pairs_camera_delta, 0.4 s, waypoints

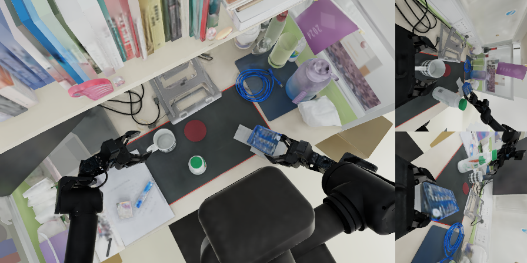R 275 56 1103, -76 -30 57, 47 -87 17, 70. L -184 40 1006, 74 -38 55, 55 82 -16, 72. Camera 1154, 0 -19 -98

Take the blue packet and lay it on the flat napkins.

R: position x=+5 y=+7 z=+18 rotation rx=+0.2 ry=-0.1 rz=+1.2 grip=-40 | L: position x=+0 y=+0 z=+0 rotation rx=+0.1 ry=+0.1 rz=+0.0 grip=-2
